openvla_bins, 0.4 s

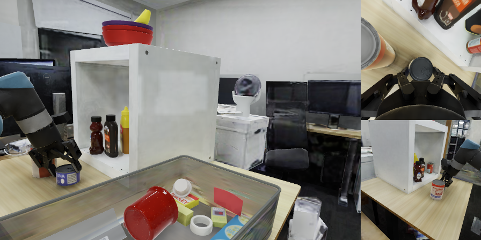R -345 153 676, 27 87 41, 96 -22 -17, 69. Camera 330, 4 -98 -18

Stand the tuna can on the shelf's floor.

154 87 121 128 126 128 86
